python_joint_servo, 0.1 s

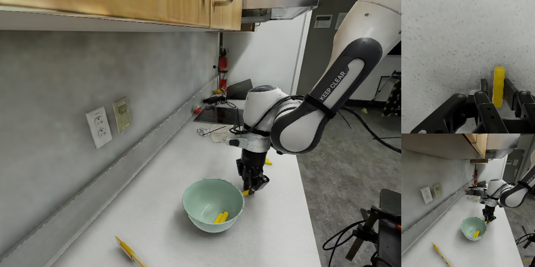R joints -15 30 18 -126 -19 154 -48, 547 48 13, 0 1 -100, -92 40 0, 21. Camera 344 542 484, 58 -68 -45, -77 -64 -1
arm.servo_j([-0.256, 0.526, 0.309, -2.192, -0.334, 2.694, -0.839])
arm.gripper.move(0.021)

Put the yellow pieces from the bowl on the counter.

arm.servo_j([-0.263, 0.513, 0.317, -2.195, -0.327, 2.680, -0.848])
arm.gripper.move(0.022)
